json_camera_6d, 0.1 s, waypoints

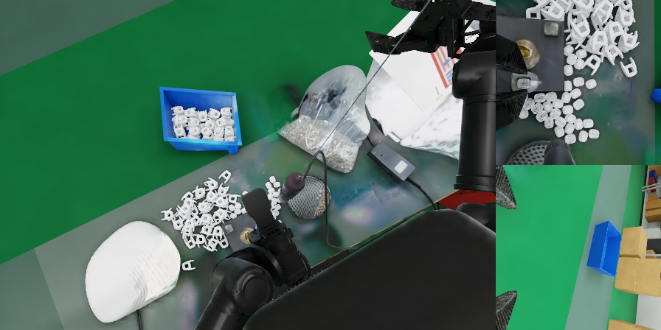R 274 -325 836, -63 -40 66, 65 -74 18, 95. L 37 160 927, -12 -3 99, 90 -42 9, 21. Camera 981, 0 -22 -98
{"right": {"position": [0.274, -0.325, 0.836], "rotation": [-0.420, -0.544, -0.727, 0.651, -0.738, 0.176], "gripper": 0.095}, "left": {"position": [0.037, 0.160, 0.927], "rotation": [-0.415, -0.907, -0.076, 0.902, -0.421, 0.094], "gripper": 0.021}}

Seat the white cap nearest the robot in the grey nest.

{"right": {"position": [0.274, -0.325, 0.836], "rotation": [-0.420, -0.544, -0.727, 0.651, -0.738, 0.176], "gripper": 0.095}, "left": {"position": [0.031, 0.158, 0.907], "rotation": [-0.418, -0.905, -0.075, 0.900, -0.424, 0.100], "gripper": 0.022}}
